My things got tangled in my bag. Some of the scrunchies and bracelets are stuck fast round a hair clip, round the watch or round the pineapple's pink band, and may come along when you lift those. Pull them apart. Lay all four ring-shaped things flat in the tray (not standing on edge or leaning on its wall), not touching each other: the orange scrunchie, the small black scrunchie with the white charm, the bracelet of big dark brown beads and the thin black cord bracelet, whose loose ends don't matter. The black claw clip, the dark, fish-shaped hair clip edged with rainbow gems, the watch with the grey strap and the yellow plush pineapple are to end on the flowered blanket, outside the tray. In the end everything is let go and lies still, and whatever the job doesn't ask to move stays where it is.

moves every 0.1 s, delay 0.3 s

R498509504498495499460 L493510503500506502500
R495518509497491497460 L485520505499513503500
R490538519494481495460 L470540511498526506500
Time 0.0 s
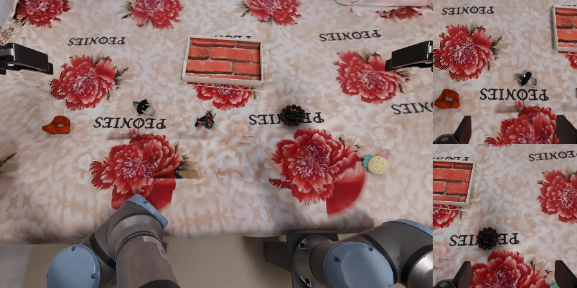C567 R598580327500586551600500500088 L416582325500588548600501499088

R485555527491472492490 L457557516497537509500
R481570534488465490460 L446571519497546511500
R479580538487460489474 L440579521497552512500
R478585541486457489485 L436584522497555512500
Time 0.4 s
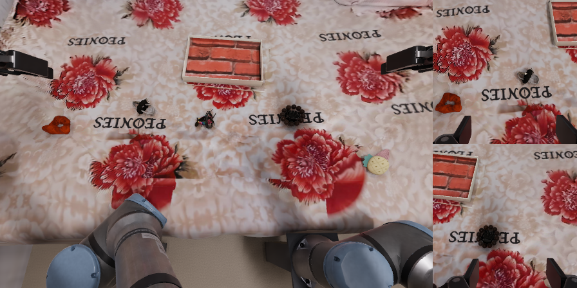C567 R597584329498587549600498507066 L413586326503588547599503489088

R478588542485456489485 L434587522497556513500
R478589542485455488500 L434588522496557513500
R478590542485455488500 L433589522496557513500
R478590542485455488500 L433590522496558513500
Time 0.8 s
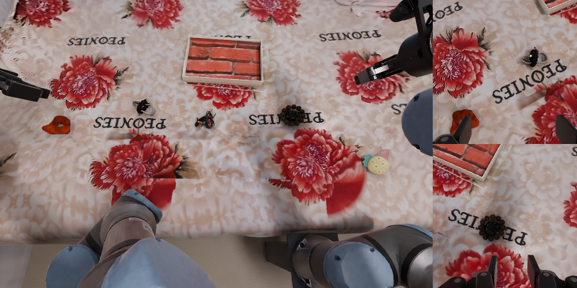C567 R593600336493592540594492534036 L401602330511590542589510455088

R477590542485455488500 L432589522496558513500
R477586541485456489500 L433588522496557513500
R478583540486457489500 L434587522496556513500
R481574536487462490500 L441578520497551512500
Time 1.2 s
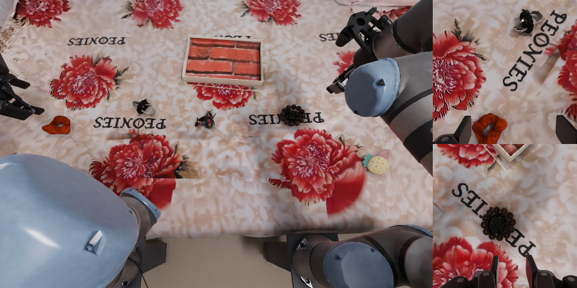C567 R587624348491597522570490571032 L383625336520593530551517415088

R484565532489466491500 L447570518497545510500
R487550525492474493500 L459555514498535508500
R490537519494481495500 L469542511498527506500
R494524512496488497500 L480527507499517504500
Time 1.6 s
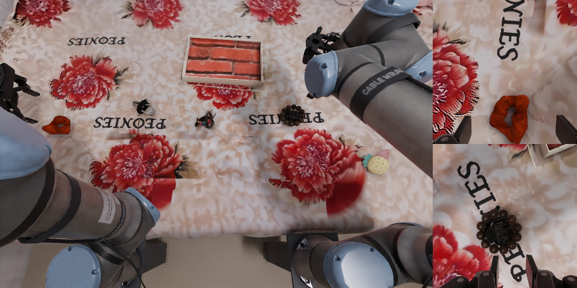C567 R582644357495600507540495591032 L367646341521596518506517402088

R496514508498493498500 L488516505499510502500
R498507504499496499500 L493508503500505501500
R499503503 L496504502
R499501502 L498502501
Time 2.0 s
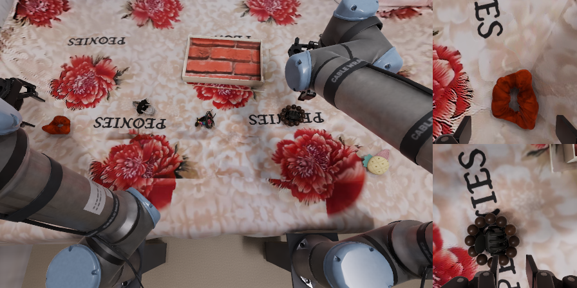C567 R579654362499600501523499597032 L359657344519598511481515403088

hold
hold
hold
R502501499500508502500 L500505500499500501500
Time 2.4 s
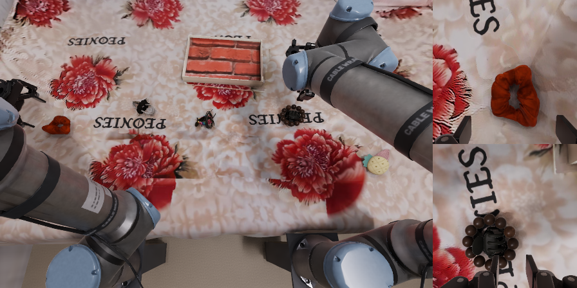C567 R579655362500600500521500598032 L358658344519598510478515404088

R504502496499516503500 L501511500
R508504492497532506500 L503521500498500501500
R512506487496545509500 L506530500497500502500
R515508483495556511500 L507535501497500502500
R516508482495563513500 L507538501497500502500
R517508481495567513500 L507536501
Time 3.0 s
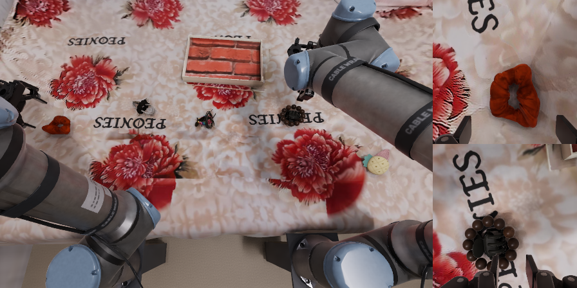C567 R579656362498600500528501596032 L358660344518598510477514404088

R518508481494569514500 L506534501
R518508481494569514500 L505530501
R518508481494568514500 L505526501
R516507482495562513500 L504521501
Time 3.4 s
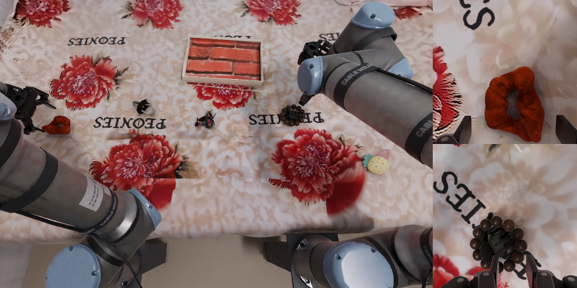C567 R583658359488599499569508572032 L359668344517598508477511403088

R515506484495556511500 L503516501
R511505487496543509500 L502511501
R509504490497533507500 L502507501
R506502493498521504500 L501504501
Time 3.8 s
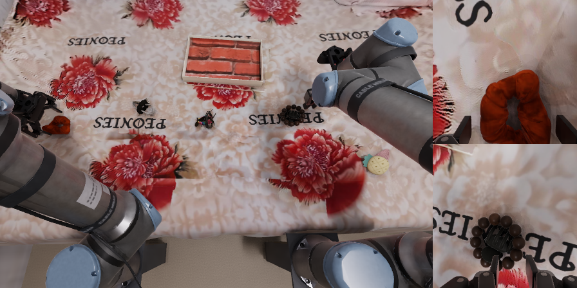C567 R587660354477597506596522517032 L361676345516598507477511403088

R504501495499513503500 L501502500
R502501497500507501500 L501501500499500500460
R501500498500503501500 L501500500499500500460
L500500500499500500460
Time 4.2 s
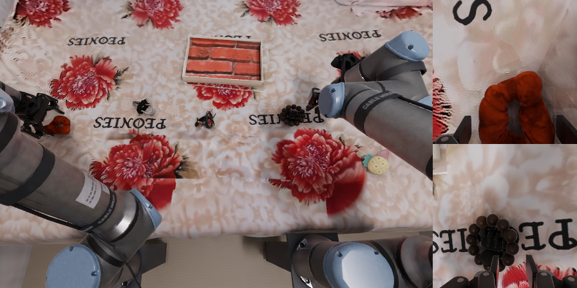C567 R589661352474596510596527489032 L361678345516598507477511403088

hold
L500499500500500500460
L500499500500500500460
L500499500500500500460
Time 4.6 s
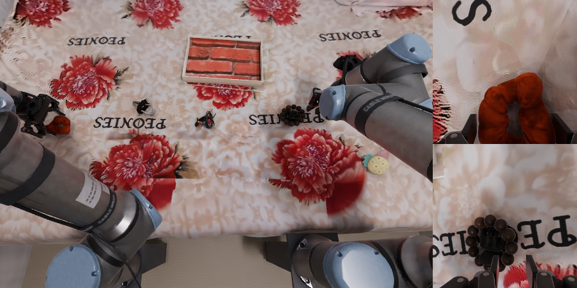C567 R590661352473596511594528483032 L361678345516598506477510403071

L500499500500500500460
L500499500500500500460
hold
hold
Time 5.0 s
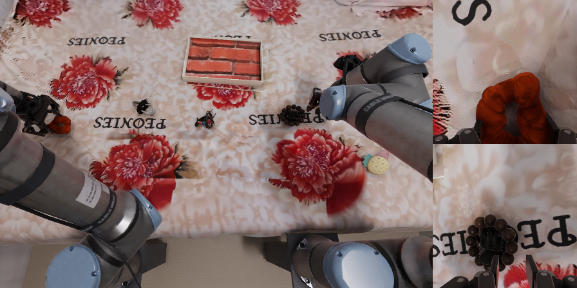C567 R590661351473596511594529483032 L361678345516598506477510403061

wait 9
R500506501501500506500 L501488501
R500512501502499511500 L503476502
R498519502503499517500 L510453506
R498524502504499520500 L517433510500500501490
R495525503503499517500 L537434521499500502490
R494525503503499513500 L555441531499499503490
R492522503502499508500 L572459541498499504490
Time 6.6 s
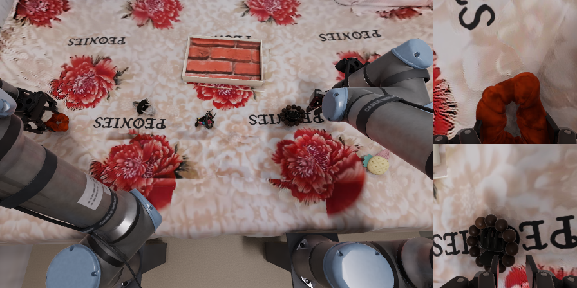C567 R590663351466593512592536484032 L362672345516599506477510403061

R492520502501500505500 L583475547498499504490
R493515502 L590487551498499505490
R496510501 L594494553498499505490
R497506500500500501468 L595498554499499505490
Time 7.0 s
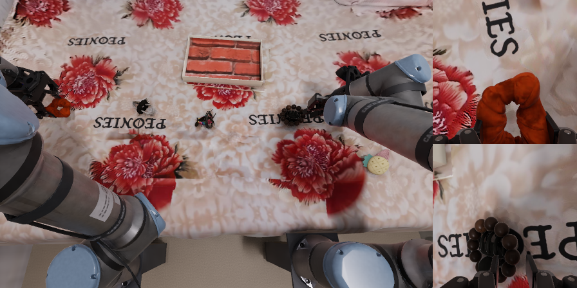C567 R589668352455588514587546486032 L371659351514599506477509403061

R498503500500500500468 L596501555498499505490
R499502500500500500468 L596501555498499505490
L597501555498499505490
R500501500500500500481 L597502555498499504490
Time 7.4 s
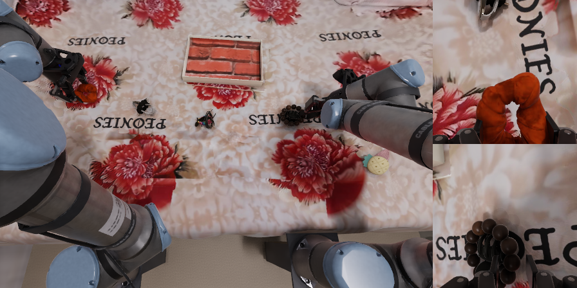C567 R587672353454587514586548486032 L395656365510599504478506403061

R500501500500500500481 L597502555498499504490
R500501500500500500481 L597502555498499504490
L597502555498499505490
L597502554498499505490
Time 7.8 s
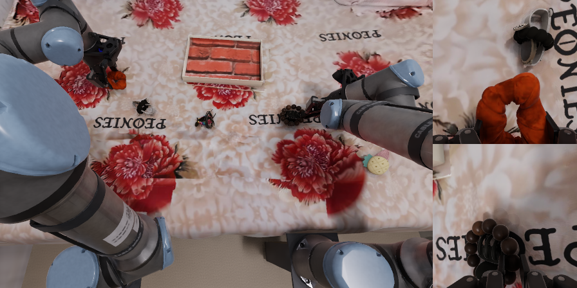C567 R587672353453587515586548486019 L418655379506600503479504402061

L597503554498499505490
L597503554498499505490
L597503554498499505490
L597503554498499505490
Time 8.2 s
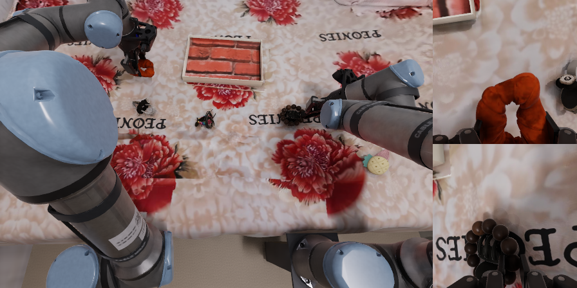C567 R587672353453587515586548486019 L441655393502600501479502402061

L597504554498499505490
L589514549498499504490
L581524545498499504490
L563541534498500503490
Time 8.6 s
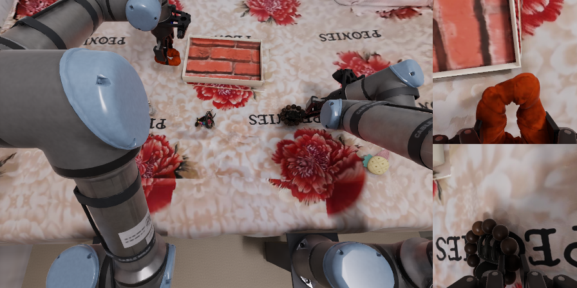C567 R587672353453587515586548486019 L464655406498600500480500402061

L547554525
L531556516
L519554510
L511545506
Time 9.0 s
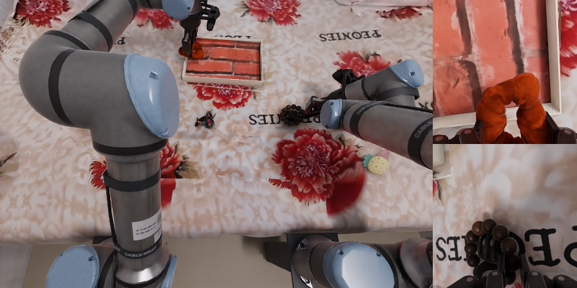C567 R587672353453587515586548486019 L484660417494600499481498402061

L506537503
L503526501
L501518499
L500511499500500501523
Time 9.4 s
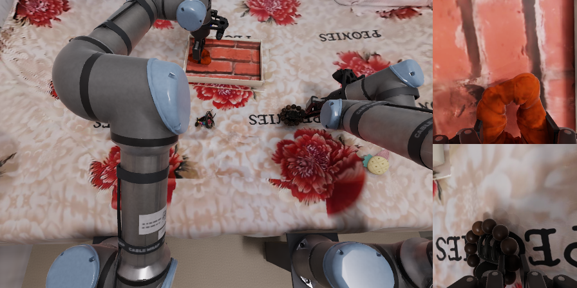C567 R587672353453587515586548486019 L490672421494600498480497402061

L500507499500500501523
L500505499500500501523
L500505499499500500523
L500504499499500500523
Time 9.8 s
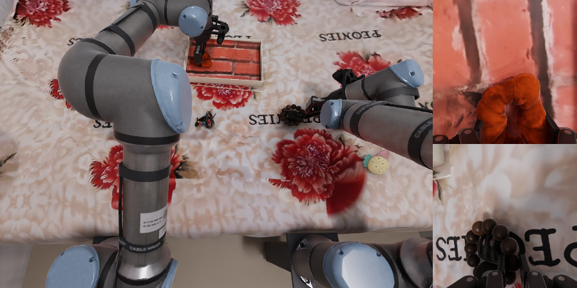C567 R587672353453587515586548486019 L490676421493600498480497402061

L500504499499500500507
L500503499
L500502500
hold
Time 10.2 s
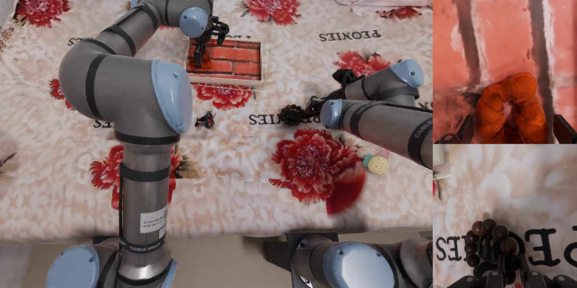C567 R587672353453587515586548486019 L490677421493600498480497402084

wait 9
L501488499
L502476498
L507452494500499498500
L512429491500499496500
L531431477500500493500
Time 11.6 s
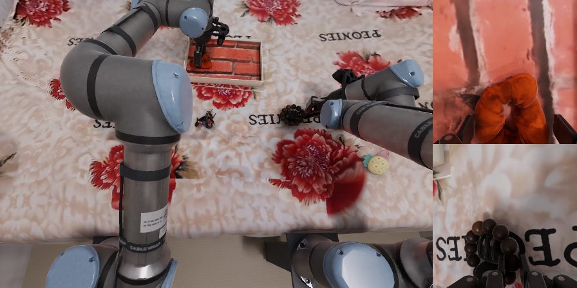C567 R587672353453587515586548486019 L490677421493600497480496402084

L548439463499500490500
L564459450499500487460
L575476440498500486460
L581489435498500485460
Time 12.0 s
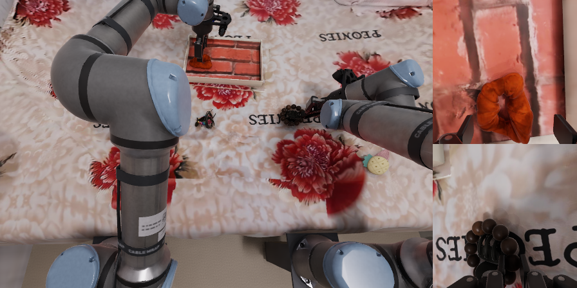C567 R587672353453587515586548486019 L494664418496600497481496402084

L585496433498500484490
L586499432498500484460
L587501431498500484460
L587502430498500484460
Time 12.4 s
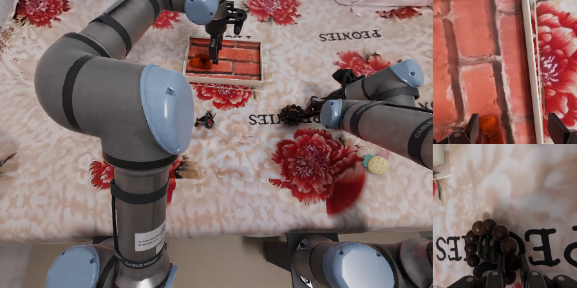C567 R587672353453587515586548486019 L511657405507600495480497402066

L588502430498500484460
L588503430498500484461
L588503430498500484474
L586502431498500484489
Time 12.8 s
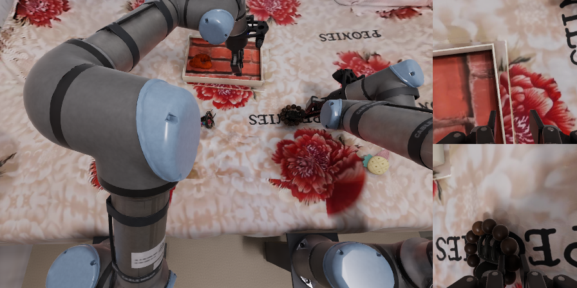C567 R587672353453587515586548486019 L532658389520598494480498402032

L584502433498500484500
L575501439498500486500
L566501446499500487500
L551500458499500490500
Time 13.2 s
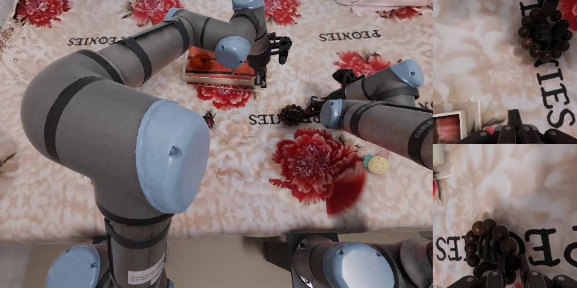C567 R587672353453587515586548486019 L550659375532595492480499402002

L539500468499500492500
L525499479500500495500
L515499487
L508499493
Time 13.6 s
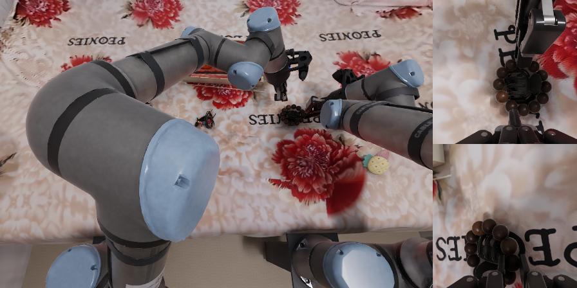C567 R587672353453587515586548486019 L569660360543590491480499402000

L504498496
L502498498
L501498499
L501498499
